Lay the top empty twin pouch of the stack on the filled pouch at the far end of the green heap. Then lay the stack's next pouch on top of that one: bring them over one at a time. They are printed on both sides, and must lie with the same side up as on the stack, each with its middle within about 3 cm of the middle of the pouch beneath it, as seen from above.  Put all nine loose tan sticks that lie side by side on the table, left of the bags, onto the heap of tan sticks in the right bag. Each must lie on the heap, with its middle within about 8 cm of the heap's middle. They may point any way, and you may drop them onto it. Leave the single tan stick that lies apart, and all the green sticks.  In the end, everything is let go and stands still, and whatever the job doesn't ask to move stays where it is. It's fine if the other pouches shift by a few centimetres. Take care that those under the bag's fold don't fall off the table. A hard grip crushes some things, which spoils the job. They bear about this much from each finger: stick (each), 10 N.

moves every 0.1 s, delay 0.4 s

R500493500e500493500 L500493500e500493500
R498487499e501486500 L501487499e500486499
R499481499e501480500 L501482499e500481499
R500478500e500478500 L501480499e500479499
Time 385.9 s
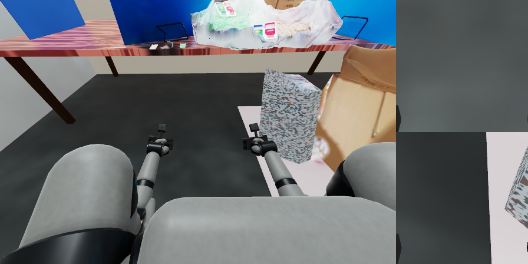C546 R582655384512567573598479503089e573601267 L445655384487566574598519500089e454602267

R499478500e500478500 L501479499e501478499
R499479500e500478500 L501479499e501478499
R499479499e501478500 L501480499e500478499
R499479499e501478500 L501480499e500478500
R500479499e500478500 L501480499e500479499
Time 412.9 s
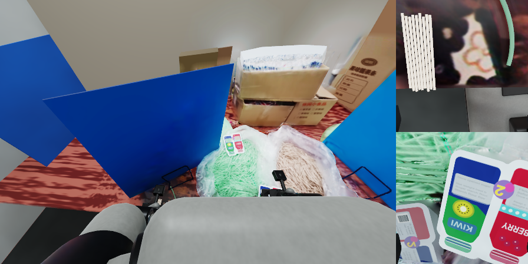C546 R585664306500591541600501498089e574600210 L455677294503596529600500491089e451598207

B505500500
hold
hold
hold
R497502501499500496494
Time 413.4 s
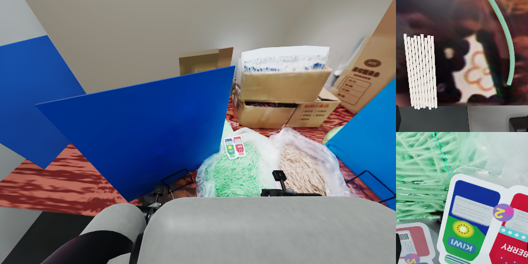C546 R585664306500591541600501498089e574600210 L455677294503596529600500491089e451598207

R495505502498499492494
R490509504497499488484
R493511505497499484487
R490512505496499483481
R491511506496499482488
R494510506497499484483
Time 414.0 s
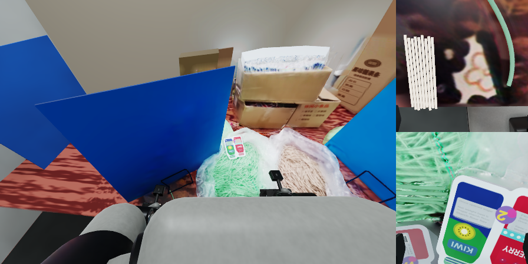C546 R583666307507591540600493499080e573601211 L455677294503596529600500491089e451598207

R497509506498499485490e479508513
R503510505499499491495e479506508
R500513504
R506511504
R509510504
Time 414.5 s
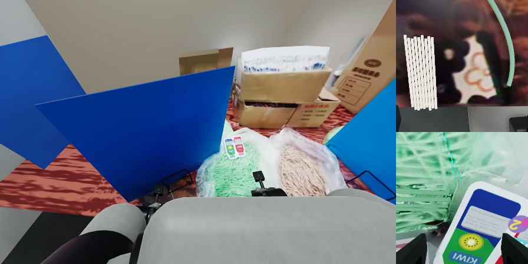C546 R579672309533588535593464503049e570604218 L455677294503596529600500491089e451598207

R507504504e492502503
R502501502e491501501
hold
hold
hold
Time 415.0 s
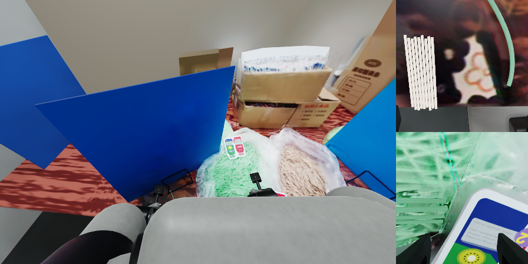C546 R581678310536587534592460505046e565606220 L455677294503596529600500491089e451598207

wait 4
R502501500
R503503501
R503505501
R502506501e488502502
R503505502e486502502
R503504502
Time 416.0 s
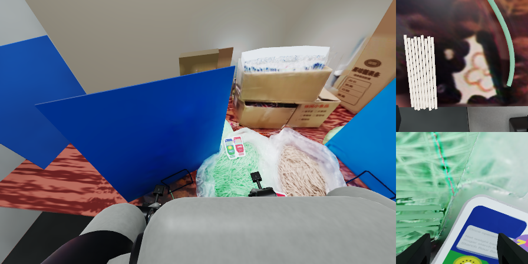C546 R581678311536587535592460504046e564607221 L455677294503596529600500491089e451598207

R501504499
hold
hold
hold
hold
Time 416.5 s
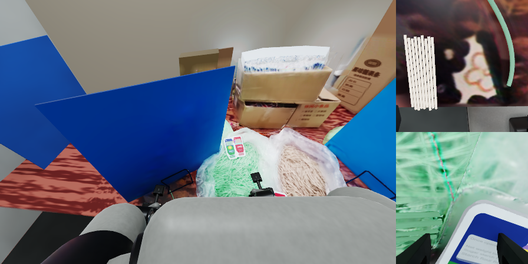C546 R582681312535587535592461504046e560607221 L455677294503596529600500491089e451598207

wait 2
R501501499
R501499498
R501497496
R503496497
R504496497
R507496497
R509496497e498499497
R509497496e498499497
R509497497
R507496498
R508496498
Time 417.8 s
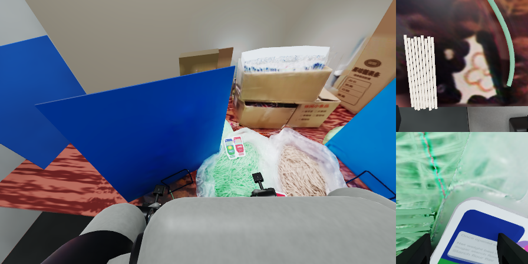C546 R584680311535587535592461504046e561607220 L455677294503596529600500491089e451598207

R508496498
R508497498
R507496499
R506496499
R505497500
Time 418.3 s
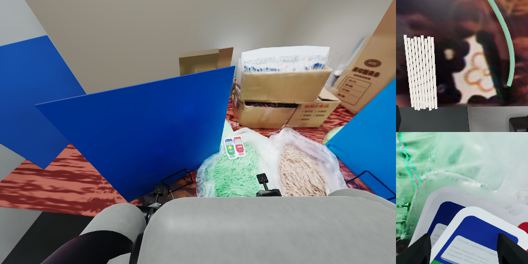C546 R589680310536587534592460504046e561607219 L455677294503596529600500491089e451598207

R504497500
R504497500
R505497499
R503497500
R500498500e507498500
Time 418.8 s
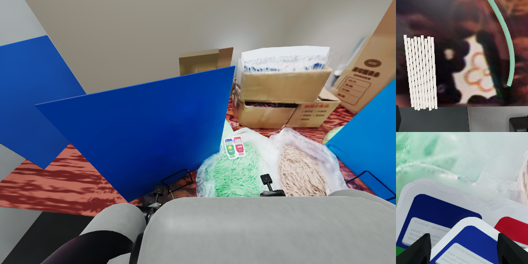C546 R593679309536587534592460504046e563606218 L455677294503596529600500491089e451598207

R500498500e506498501
R501497501
R501497501
R501497501
R500497501
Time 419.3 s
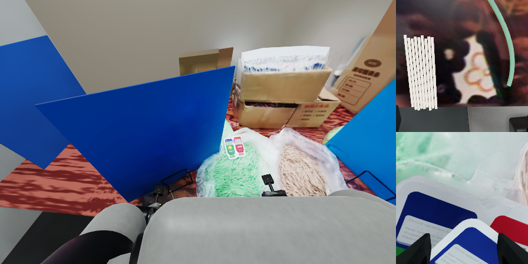C546 R594679308535587534592461504046e564606218 L455677294503596529600500491089e451598207

R500498501
hold
hold
hold
R498493497501501503500
R497487495502502506500
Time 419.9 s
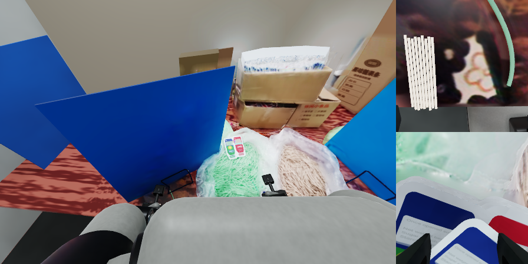C546 R594679308536587534592461504046e565605217 L455677294503596529600500491089e451598207

R501486490503503512500
R504491484504504516500
R510495482505504517500
R509498484505504519500
R511498485506505519500
R511497487507504518500
R511499485506504518500e498495492
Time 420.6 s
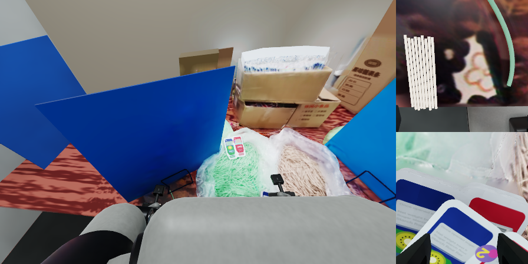C546 R596673305523589538597476497046e564604212 L455677294503596529600500491089e451598207

R512500483505505519500
R513499485506505518500
R513498486506504518500
R512500487506504518500
R514500490506504518500
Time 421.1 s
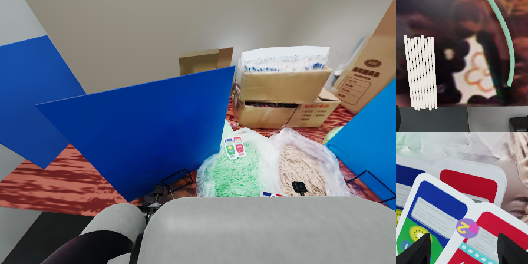C546 R603671299501588547599505490046e563601206 L455677294503596529600500491089e451598207

R511501497507504518500e503505514
R510501501507504517500e503507518
R508503505508505517500
R509505504507505518500
R508504504506504516500
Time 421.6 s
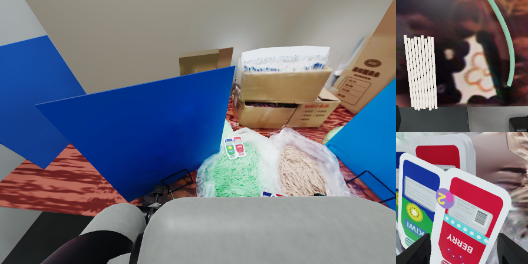C546 R610672290476579556590540483046e565601207 L455677294503596529600500491089e451598207

R509501506506503512500
R505498505505501506500
R502497502502500502500
R500496502e497501504
R499497501e496501503
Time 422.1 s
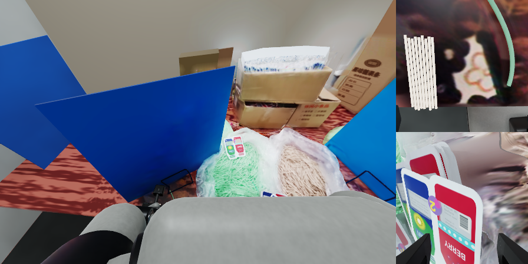C546 R614676290460563566573566481046e569603215 L455677294503596529600500491089e451598207

R500497502
R498498502
R499498501
R499498501
hold
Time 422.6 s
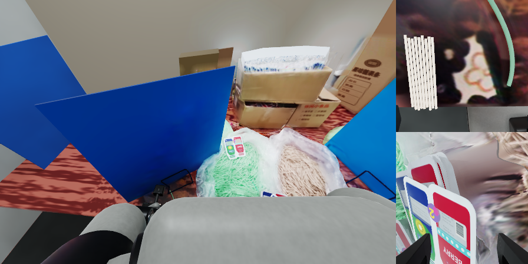C546 R616676291459561568571568482046e571603217 L455677294503596529600500491089e451598207

hold
hold
hold
hold
hold
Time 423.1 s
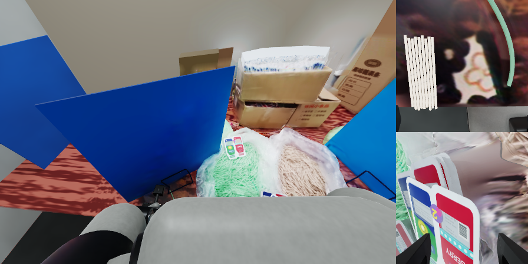C546 R615675291458560568571569483046e570604218 L455677294503596529600500491089e451598207

R498501504500499500500
R497504508499498499500
R495506511
R493509511499498499500
R494511509
R495510508
R497506505
R498503502
R499503499e496501504
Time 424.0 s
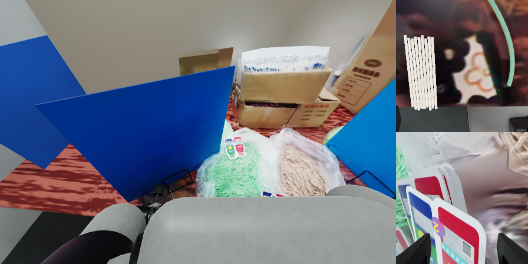C546 R614677296457560567572568484046e571604220 L455677294503596529600500491089e451598207

R497501500500500500495e494502503
R495497502501500501495
R496495500500500500490
R496493498500500500490
R497494496499500500490
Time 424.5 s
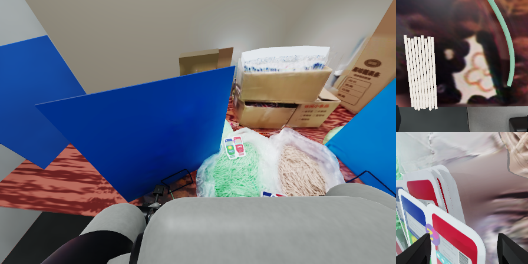C546 R612679297457561566572568484046e570605222 L455677294503596529600500491089e451598207

R497497494499500500490
R498499496499500500490
R499500497500500500490
R500500497500501500490
R500500497500501500491
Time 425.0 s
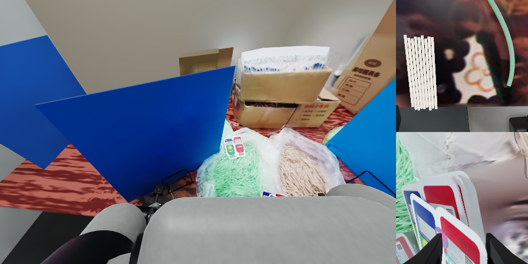C546 R611676299457560567572568486028e569605222 L455677294503596529600500491089e451598207

R500501498499500500493
R500500499499500500495
R500500500500500500495
hold
hold
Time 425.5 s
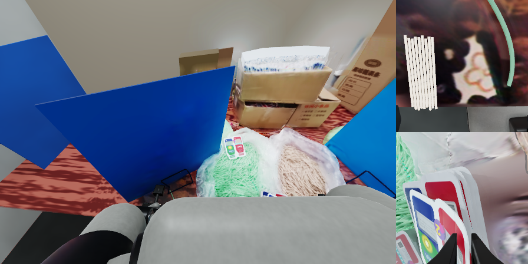C546 R610676298457561567572568485008e568605221 L455677294503596529600500491089e451598207

hold
R500499500500500500505
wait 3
R499492499
R499484499
R500473498
R500467497
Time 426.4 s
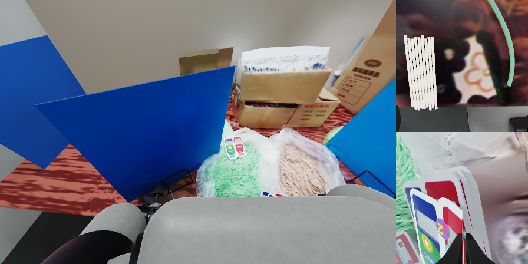C546 R610676298457560567572568485002e568605221 L455677294503596529600500491089e451598207

R496465500
R493466502
R485469516501496501500
R479473526501492500500
R474475537501489500500
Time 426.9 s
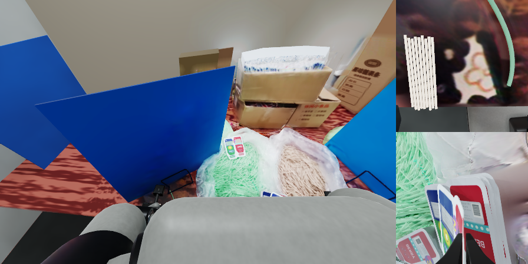C546 R610667297457561567573567485002e567604217 L455677294503596529600500491089e451598207

R471475545501488499500e513504524
R472476547501489498500e514504528
R472475546502489499500
R473476546501489499500
R474477548501489498500
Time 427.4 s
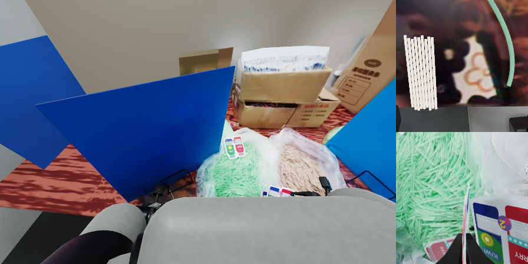C546 R601653307450561562573568492002e570604219 L455677294503596529600500491089e451598207

R476479550501489497500
R479481550501490497500
R481484550501491498500
R480485551501492498500
R481486552501492498500
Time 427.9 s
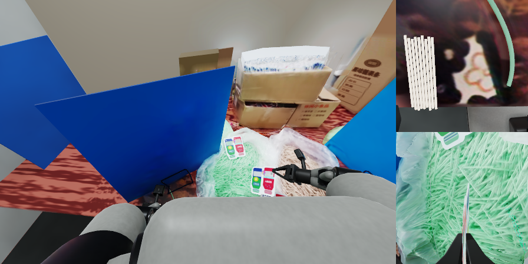C546 R585642330439560552574567508002e578605235 L455677294503596529600500491089e451598207

R481485553501491498500e513478553
R482485554501491498500e512473554
R482482555502491498500
R483483550502492498500
R485484545502493498500
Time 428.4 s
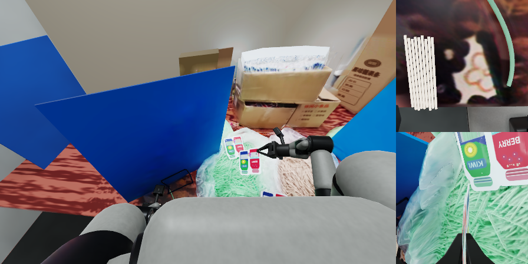C546 R573637354432561541572567519002e584600258 L455677294503596529600500491089e451598207

R487486533502495500500
R489488524502496500500
R494492513501497500500
R496497504
R499497501
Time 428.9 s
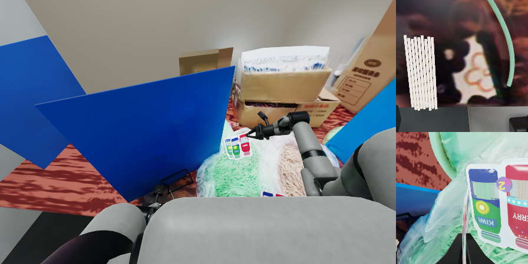C546 R565633377429563532570565529002e586587281 L455677294503596529600500491089e451598207

hold
hold
R495504501503497499500
R493509502505494497500
R492514502505494498500
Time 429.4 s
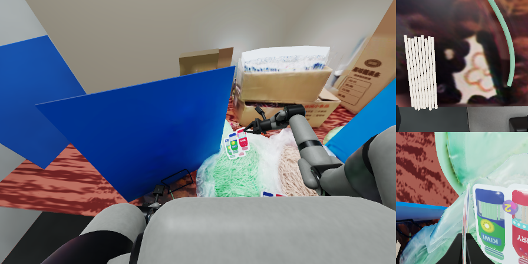C546 R563631382428563531570565532002e585582287 L455677294503596529600500491089e451598207

R494517503503496498500
R501515506502499496500
R505512507501501495500
R510509511502503494500
R512508513502504493500
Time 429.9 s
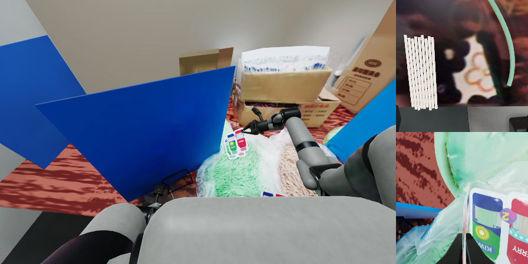C546 R561635383428563530569560540002e584583287 L455677294503596529600500491089e451598207

R510510511502504493500
R509510511502503493500
R507510511502504494500
R505510512502504494500
R503509511502503494500
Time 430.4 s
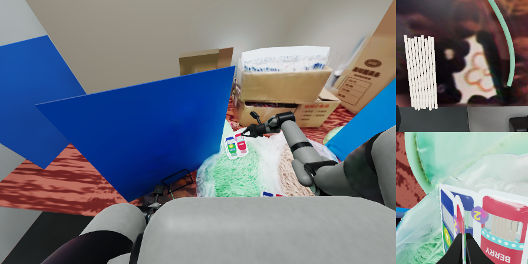C546 R564643385435569532575553539002e582582289 L455677294503596529600500491089e451598207

R502509510502503494500
R502503508502503496500
R501499504
R502497502
R503496503
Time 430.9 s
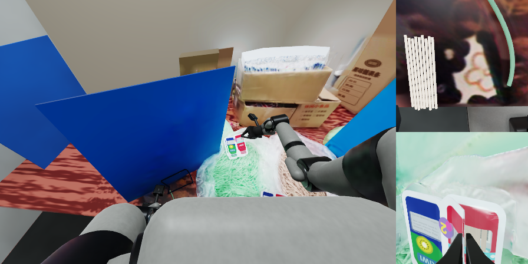C546 R566650389443574536582545536002e578582292 L455677294503596529600500491089e451598207

R503496503
R503498502
R502499501
R501498501
hold
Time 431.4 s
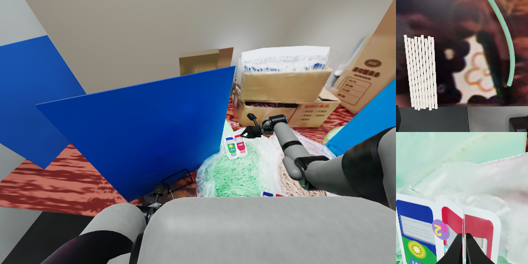C546 R566651391446575538583542536002e577582293 L455677294503596529600500491089e451598207

hold
R504499500500500500515
R507499500500500500515
R510496500499499500520
R510493500500499501512
R511482496501499500508
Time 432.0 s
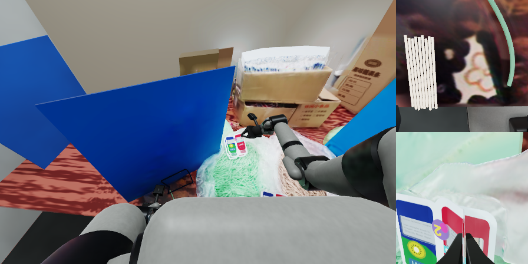C546 R566651391447575539584541535004e577581293 L455677294503596529600500491089e451598207

R509476491
R508474483
R508479476498500500500
R509490462497502495507
R510497454497504491507
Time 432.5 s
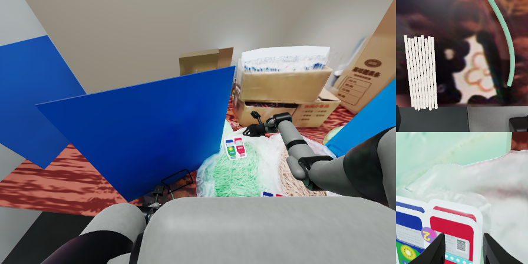C546 R571645391448575540584540536027e580582291 L455677294503596529600500491089e451598207

R513506443497506488510
R513509437496506487507
R511510435496506486509
R511510437497506485507
R507519440497506484506
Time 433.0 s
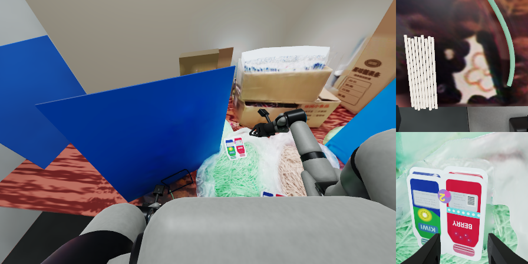C546 R575635380454579541588534533033e587589278 L455677294503596529600500491089e451598207

R503529441496506484500
R497537445496507484500
R492542449496507485500
R487544451496506487500e471509457
R491541454498506486500e472505459
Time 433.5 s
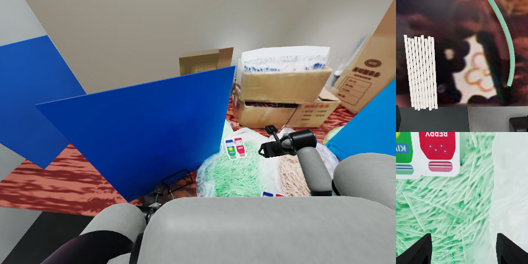C546 R583640348486589543598506520045e585601250 L455677294503596529600500491089e451598207

R489540456498505486500
R489541455497506486500
R491535462497505489500
R493528469498504492500
R499521484499502495500
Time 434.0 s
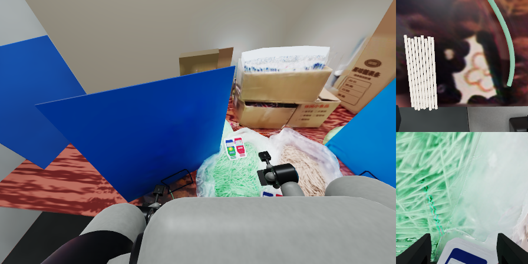C546 R582660324519590538597477507046e572606229 L455677294503596529600500491089e451598207

R502517494e486500497
R505513500e490501501
R503512502
R503509499
R499503501
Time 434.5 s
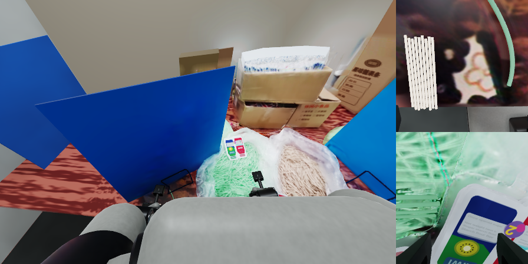C546 R581674310537587533592460501046e561607219 L455677294503596529600500491089e451598207

R496501502
R496500502
R496500502
R496501502
R497500502
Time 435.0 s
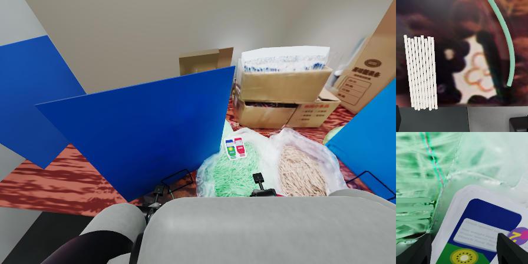C546 R583678309538587533592460501046e559607219 L455677294503596529600500491089e451598207

R498500501
hold
hold
R500502501
R501505501
R502506502
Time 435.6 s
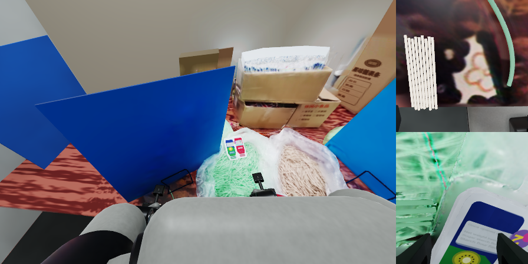C546 R583678310537587533592461502046e559607220 L455677294503596529600500491089e451598207

R503506502
R505505503
R504505502e493501504
R503502501e493500502
R502500500
R502500498
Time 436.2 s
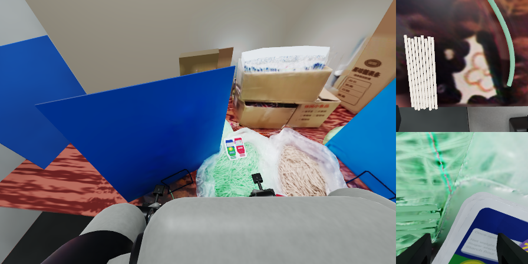C546 R583681311536587533592461502046e558608221 L455677294503596529600500491089e451598207

R502501498
R502500498
R502500498
R502500498
R502500498
R502498497
R502496496
R505496496
R507497496
R510498495
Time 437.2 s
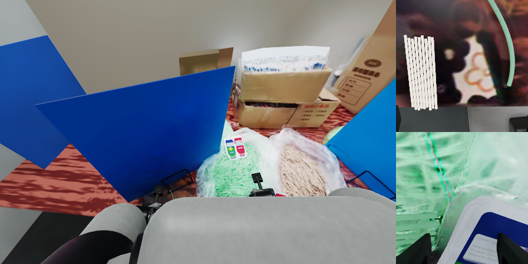C546 R583682312536587534592462502046e557608222 L455677294503596529600500491089e451598207

R510497495
R511496496
R511497496
R511497495
R510497495
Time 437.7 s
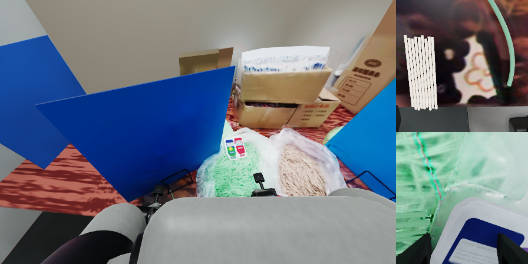C546 R585681311536587534592462502046e558608221 L455677294503596529600500491089e451598207

R510497495
R510497496
R507498496
R506498496
R507498496
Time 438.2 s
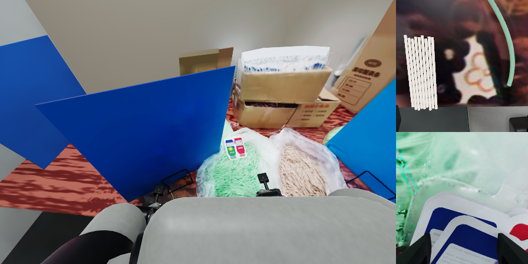C546 R589680311536587534592462501046e559607220 L455677294503596529600500491089e451598207

R508497497
R507497498
R507497497
R508497497
R505498498e508497498
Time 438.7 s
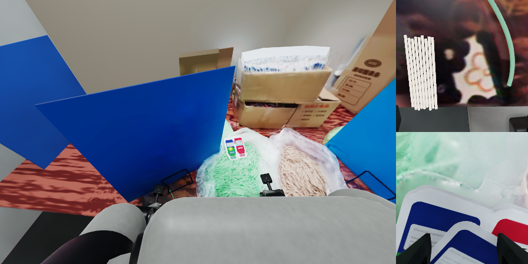C546 R593680309536587534592462501046e561607219 L455677294503596529600500491089e451598207

R502499497e506498499
R504497498
R504497498
R504497498
R503497499
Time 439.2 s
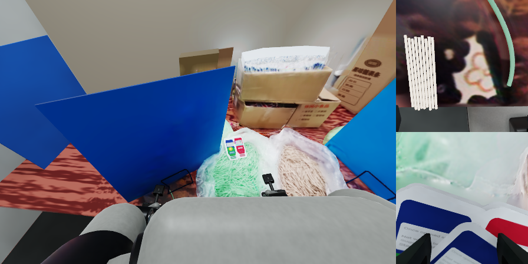C546 R594680309534588534593463502046e563606219 L455677294503596529600500491089e451598207

R503498499
R502499499
hold
hold
hold
R499493497501501503500
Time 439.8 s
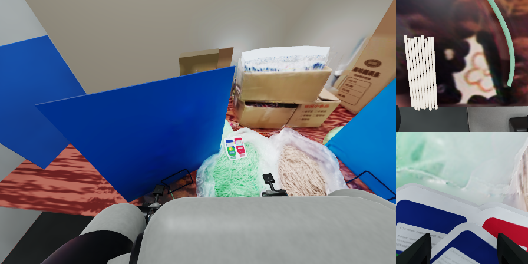C546 R595679309535587534592462502046e563606218 L455677294503596529600500491089e451598207

R498487494502502506500
R499488489503503512500
R500492485504503517500
R506495484505504518500
R507499484506504519500
R506499487507504520500
R507498488507504519500
